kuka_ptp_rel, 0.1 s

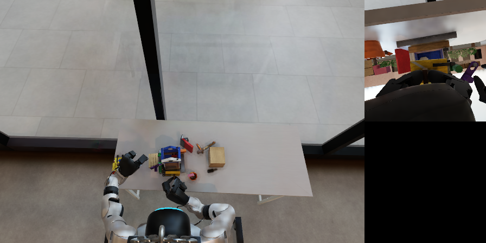R joints -35 -28 107 22 -113 73 -7, 260 -8 76, 95 5 -30, 0 99 15, 7, tips -19 83 125, -18 94 120, -51 43 53. L joints -32 31 -16 55 84 -41 79, 342 134 103, 55 -61 -57, 17 -58 79, 25, tips 20 65 126, 15 92 124, 47 33 51. Camera 31 -30 1110, 45 -1 -89, 0 -100 2

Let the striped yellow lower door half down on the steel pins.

R: PTP_REL {A1 -0.10, A2 0.45, A3 0.02, A4 1.27, A5 0.68, A6 -0.02, A7 -0.72}
R: GRIP(0.0)
L: GRIP(29.4)
